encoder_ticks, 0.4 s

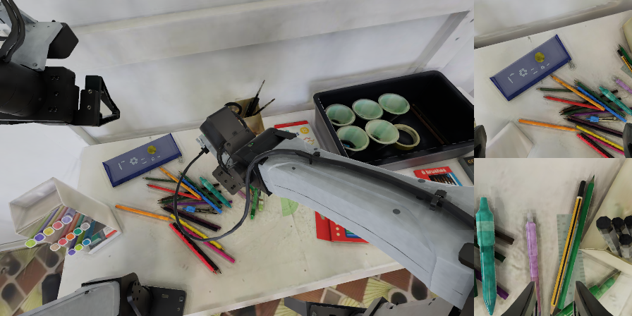R joints 46 100 69 -33 7 -6, 301 50 95, 39 22 -89, 74 -65 16, 27. L joints 14 76 99 -85 6 10, 271 280 321, 48 1 -88, 3 -100 0, 98. Camera 58 -1 567, 51 9 -86, 10 -99 -4
2572,3183,2829,1674,2132,1975,27,2202,2918,3178,1085,2113,2166,98

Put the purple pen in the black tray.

2590,3222,2786,1717,2132,1956,28,2202,2918,3178,1085,2113,2166,98
